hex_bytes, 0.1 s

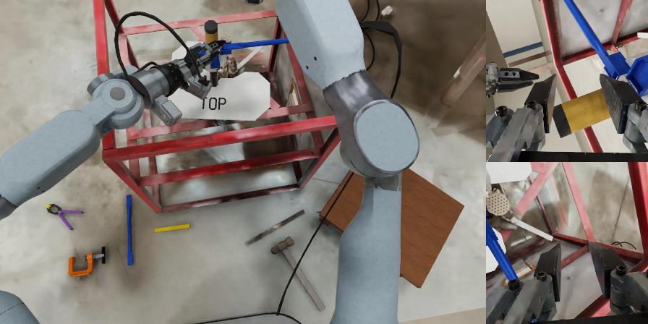R 42 624 646, -9 86 50, 10 -49 87, 28. L -26 674 528, 65 29 71, -36 93 -4, 39. Camera 1297, 4 94 33, 100 -5 0

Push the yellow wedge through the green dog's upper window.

800800800800800800BAF78D84E7528108128BB9BD
